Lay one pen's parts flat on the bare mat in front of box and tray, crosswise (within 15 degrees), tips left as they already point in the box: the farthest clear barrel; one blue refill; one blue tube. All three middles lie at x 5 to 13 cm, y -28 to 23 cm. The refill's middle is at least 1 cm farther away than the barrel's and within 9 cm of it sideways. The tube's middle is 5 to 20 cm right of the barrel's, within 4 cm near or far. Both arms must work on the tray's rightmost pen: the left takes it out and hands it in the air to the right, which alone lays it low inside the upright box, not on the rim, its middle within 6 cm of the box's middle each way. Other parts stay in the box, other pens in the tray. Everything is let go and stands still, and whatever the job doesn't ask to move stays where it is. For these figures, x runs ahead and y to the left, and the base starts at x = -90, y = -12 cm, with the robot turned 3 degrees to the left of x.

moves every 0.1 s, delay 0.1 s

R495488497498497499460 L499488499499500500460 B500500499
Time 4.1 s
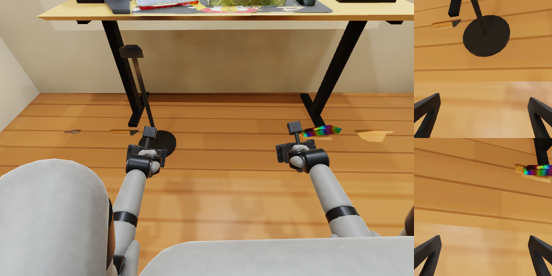C546 R589654385513565575598478502089e580602268 L447656383484566574597525499090e459601266

R489477495496494499460 L498478496497501499460
R482461493494490497460 L497462495496501499460
R478456490491488497471 L496457493494501499464
R477450491491487497486 L494451494494502499480
R480448492492487496500 L495449495495502498494
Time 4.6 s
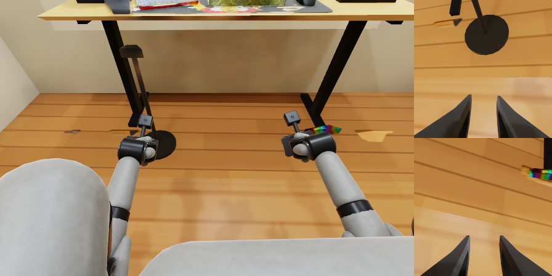C546 R582639381508572569595474516028e586599268 L447640380485571569597523497021e455600266

R479449490492487496500 L494449495495501498500
R479450489491487496500 L496450494494502498500
R479450490491487496500 L496449495494502499500
R479448491492487496500 L495448495495502499500
R479448490492488496500 L496447496495502498500
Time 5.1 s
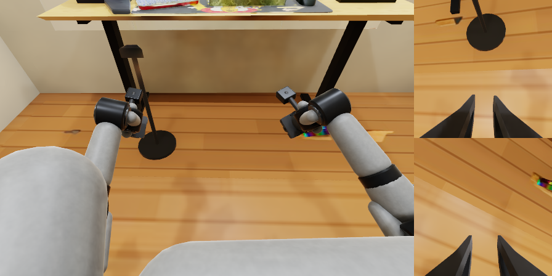C546 R571612376498583556586473543026e599582278 L445612377490578561598520492019e446590273

R480448490491488496500 L495448495495501499500
R484446491492488494500 L495447495495501499500
R490445493493489493500 L488446494495502500500e468440508
R494464495495494496500 L486459496496499502500
R493461495495494497500 L487457499498500502500
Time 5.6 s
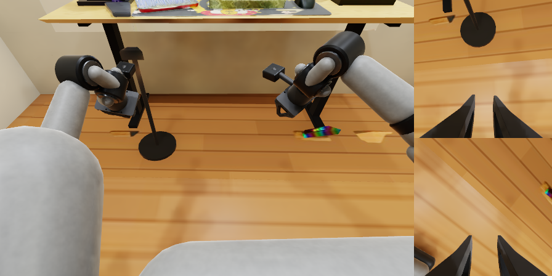C546 R555594371492589544574475562026e602558289 L439594374495582556598515487019e431576277

R495477494495496498500 L496478495496498500500
R490462494495493497500e501434507 L494468495496502499500
R494472497497495498500e502441504 L496475497497500500500
R499478500 L497484497497497501500
R496471497497496497500 L497476497497500499500
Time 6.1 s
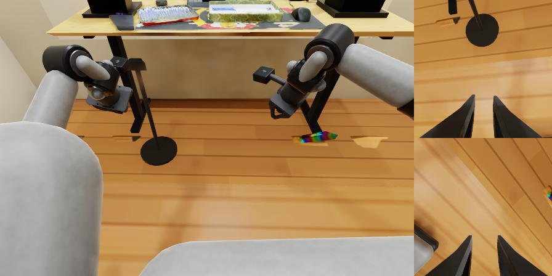C546 R552593369491592537567478571026e604544293 L438591374495584554598515486019e429570279

R495482492495496497500 L499482494495498499500
R488461495495493498500e494435507 L494465496496501500500
R492471497497495498500e495442505 L498474496496498500500
R487457495495493498500 L493463497497501500500
R492470497497495498500 L496474496496497501500
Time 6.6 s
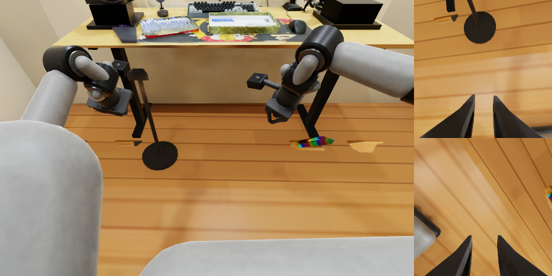C546 R544600365493595529560480578026e597540294 L433598371497587549598512484019e423573277

R486462494495493498500 L494465496496501500500
R491474495496495498500e491453505 L496476496496500500500
R493482498498497499500e493460503 L497485497497497502500
R491471497497495498500 L495475497497499501500
R492477493496495499500 L500481494496498499500
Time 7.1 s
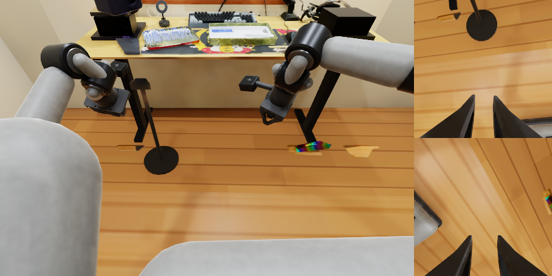C545 R542601364494597523553483583026e594532296 L433598372498589546598512482019e422569280

R484460495496492498500 L494464496497500499500
R490472497497495498500 L495472497497498501500
R484462494494493498500e483446506 L492463497496500500500
R492474496496495498500e488455505 L496475495496498501500
R486460495496492498500 L494465495496500500500
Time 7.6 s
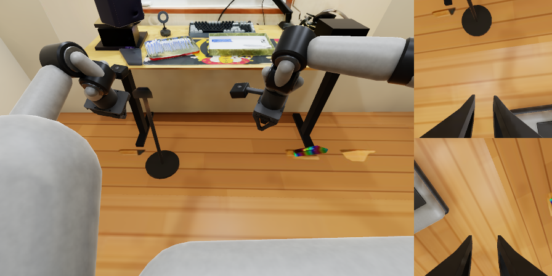C546 R542605359495599514544489589026e594530296 L438602368501591541598508480019e426569277

R489471496497495499500 L496474496497498501500
R486463493495493497500 L493463496497500500500
R492475496496495498500 L496475496497498501500
R485464494495492498500 L495464495496498501500
R486462494494492497500 L493455495494501500500
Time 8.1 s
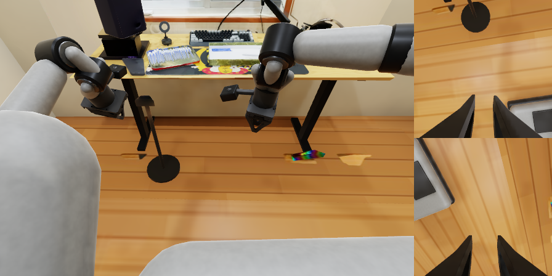C546 R535600354497600506534495594026e586520296 L436597367503593536597506478019e421558278

R490471495496494498500 L495463495496498501500
R490474499498495499500e488463505 L490456499499497502500
R497489495497498498500e492471506 L495464493495497501500
R497489498 L496459493495498500500e493408496
R496493500e500490505 L484445499499496502500e497429496
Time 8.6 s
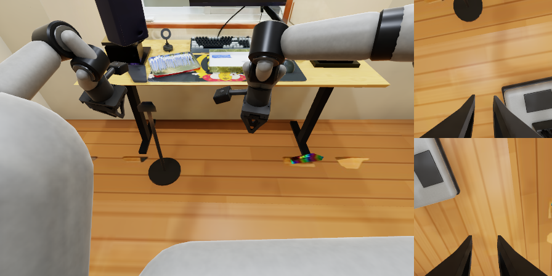C546 R529599356500600501525499597026e580516301 L436593363505597524597501476019e419544280

Re503495505 L482445503501497501500
R500501498e503496505 L497465497497501499500
R500501498e503496505 L501481494495501498500e502478503
Re503496505 L500483497497500499500e502476502
Re503496505 L499482501
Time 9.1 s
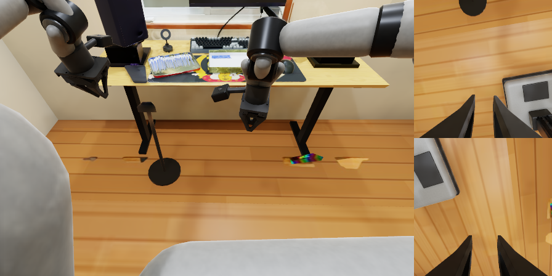C546 R529599356500600501525499597026e579516301 L431576363503597522598502479019e420526279

Re502495505 L499485501500500499500
Re502495505 L500491498e499484501
Re503495505 L500493498e500481500
R500498502e503495505 L500489500499500499500e499482500
R500498501e503495505 L499488502e498486502
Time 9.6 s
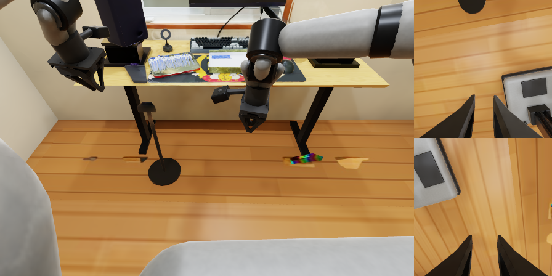C546 R529600355500600500525500597026e579516301 L431569363504597522598501478019e422519279

Re503495505 L500492499e498487502
Re503495505 L501494498e497487501
Re503495505 L499497498e497488501
Re503496505 L500497500e496491502
Re503496505 Le494494502
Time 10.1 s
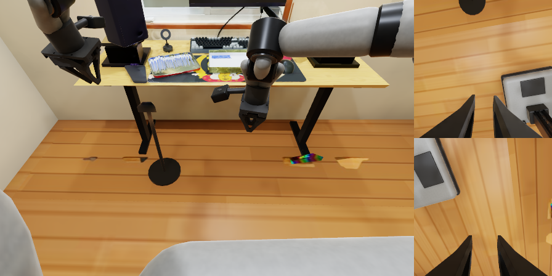C546 R529600355500600500525500597026e579515301 L430566362504598521598501478019e424515278

Re503496505 Le494496503
Re503496505 L501502500e494497503
Re503496505 L501502500e493497503
Re503496505 Le493497503
Re503496505 Le494496503
B505498501
B509496502
B514494502
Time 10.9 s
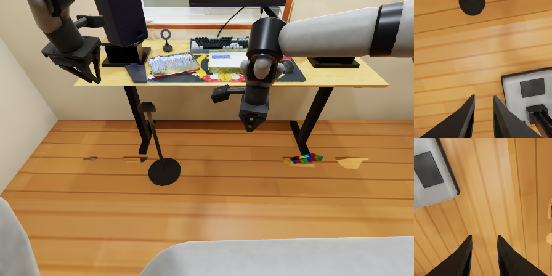C546 R529600355500600500525500597026e579515301 L430566363504598521598501478019e424514279

B517492503
B518492503
B518491503
B518491503
B518491503
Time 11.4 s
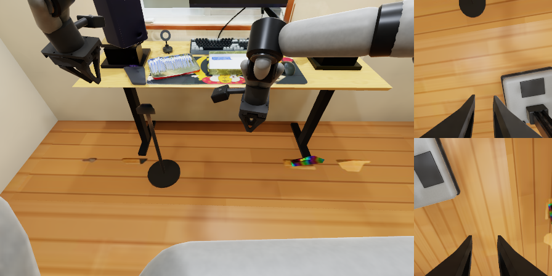C546 R528600357500600500525500597026e578516303 L430567365504598521598501479019e423515280

B518491503
B518492503
B517492503
B517492503
B517491503
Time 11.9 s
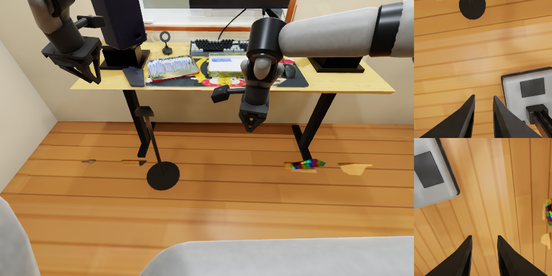C546 R526598357500600500525500597026e575514302 L427565365504598521598501478019e420512280

B518491503
B518491503
B518491503
B518491503
B518491503
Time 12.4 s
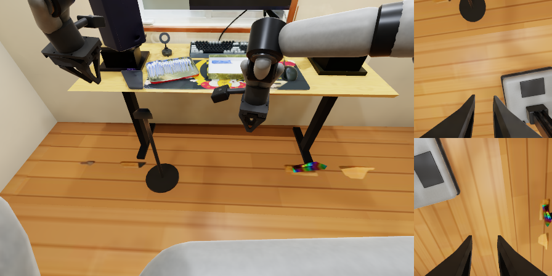C546 R530598356500600500525500597026e579514301 L432565364504598521597501478019e425513280

B518491503
B518492503
B518492503
B518492503
B518491503
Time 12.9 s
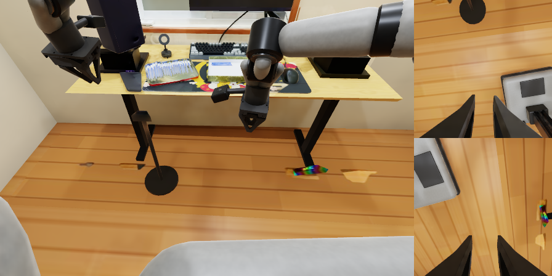C546 R528599357500600500525500597026e578515303 L430566365504598521598501478019e424514280

B518491503
B518491503
B518491503
B518491503
B518491503
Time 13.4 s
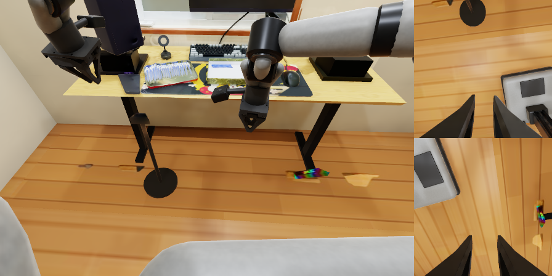C546 R527599354500600500525500597026e577514299 L429565362504598521598501478019e422513278

B518491503
B518492503
B518492503
B518492503
B518491503
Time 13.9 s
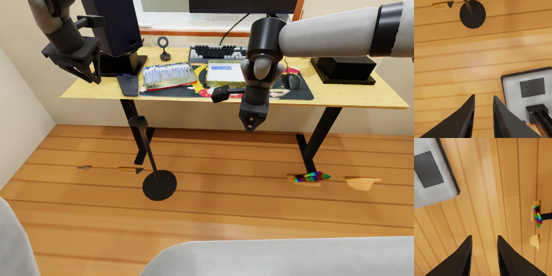C546 R531601359500600500526500596026e580517303 L433568368504598521597501477019e425515284

B518491503
B518491503
B518491503
B517491504
B517491503
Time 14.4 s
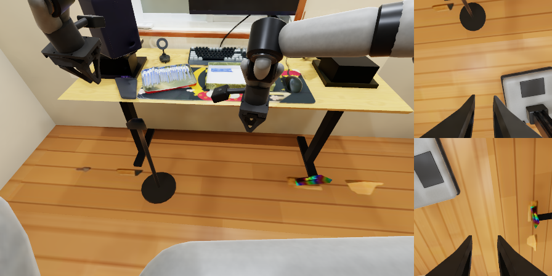C545 R527596357500600500527500596026e576512302 L429563367504598521597501476019e421511283

B517491503
B518492503
B518492503
B518492503
B518491503
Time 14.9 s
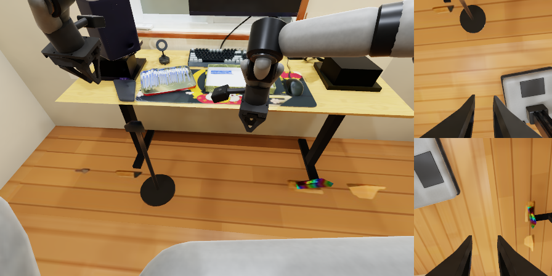C546 R527603355500600500525500597026e577519300 L429570363504598521597501478019e422517279

B518491503
B518491503
B518491503
B518491503
B518491503
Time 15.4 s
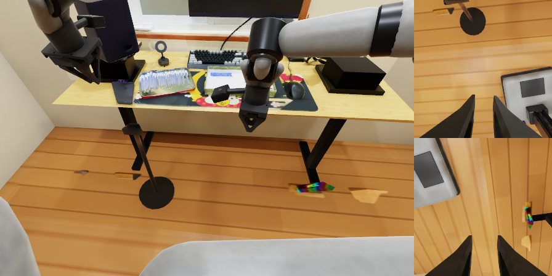C547 R530600356500600500523500597026e580516302 L431567362504598521598501480019e426515278

B518491503
B518491503
B518492503
B518492503
B518492503
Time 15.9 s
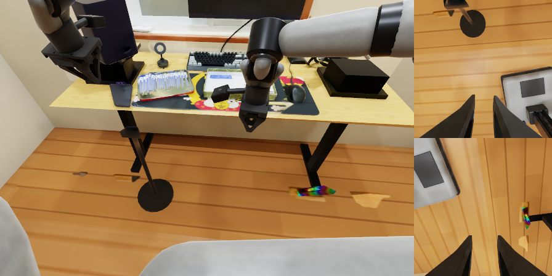C547 R532600353500600500526500597026e581516298 L433567362504598521597501477019e426515277

B518491503
B518491504
B518491503
B517491503
B517491503
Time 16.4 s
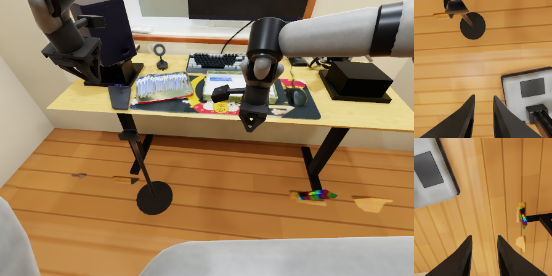C545 R530600358500600500525500597026e580516303 L432567365504598521598501478019e425515281

B517491503
B518491503
B518491503
B518491503
B518492503
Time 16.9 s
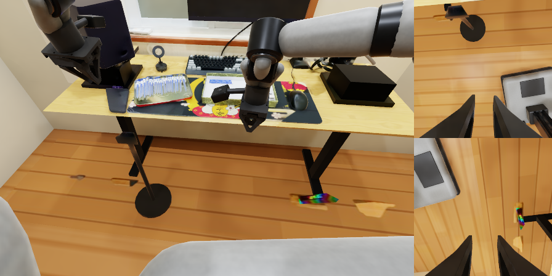C546 R527597355500600500526500597026e576512300 L428563364504598521597501477019e421511280

B518492503
B518492503
B518491504
B518491503
B518491503
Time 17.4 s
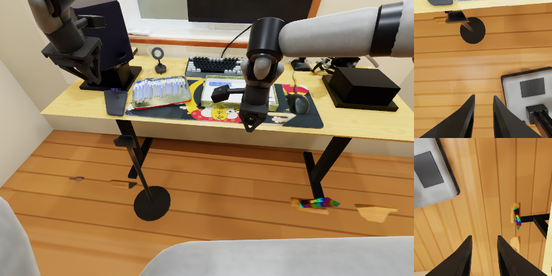C546 R527598358500600500526500597026e576513303 L428564366504598521597501477019e421512282

B518491503
B518491503
B518491503
B517491503
B517491503
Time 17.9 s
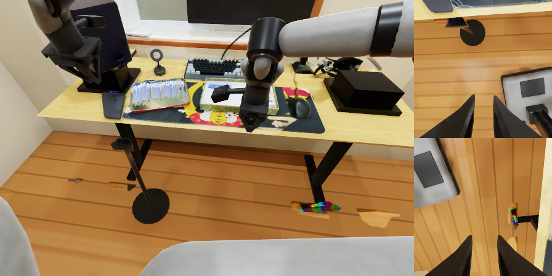C546 R530600355500600500525500597026e580515300 L432566363504598521598501478019e425514278

B517491503
B518492503
B518492503
B518492503
B518491503
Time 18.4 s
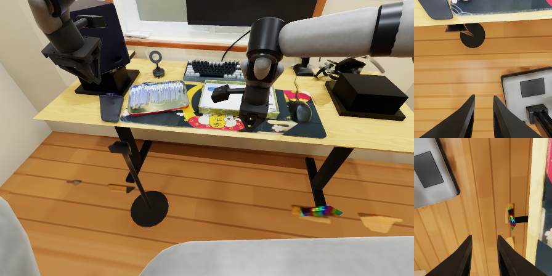C546 R528603356500600500525500597026e578519301 L430570364504598521598501478019e423518279

B518491503
B518491503
B518491503
B518491503
B518491503
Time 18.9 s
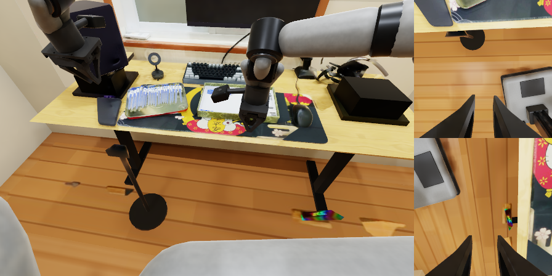C546 R528603359500600500525500597026e578519304 L430570367504598521597501478019e423517283

B518491503
B518491504
B517491503
B517491503
B517492503
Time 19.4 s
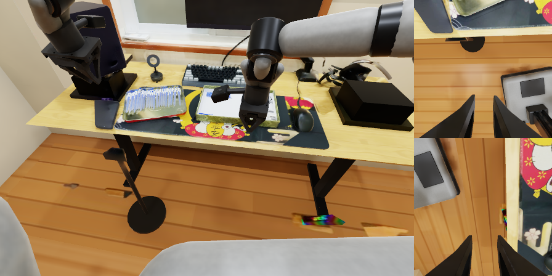C547 R528602355500600500526500596026e577517299 L430569364504598521597501477019e422516280

B518492503
B518492503
B518491503
B518491503
B518491503
